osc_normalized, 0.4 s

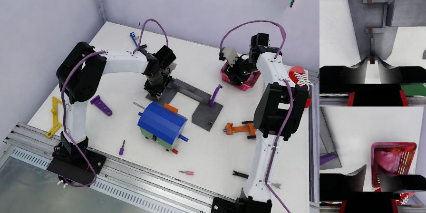R 528 -176 59, 29 44 -85, 95 -27 18, 38. L 355 123 25, 31 -9 -95, -22 -98 2, 32. Camera -153 -67 800, 50 17 -85, 33 -94 1

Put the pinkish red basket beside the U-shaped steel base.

[0.001, 0.000, 0.003, -0.006, -0.013, -0.002, 1.00, 0.000, 0.000, 0.000, 0.000, 0.000, 0.000, 0.27]
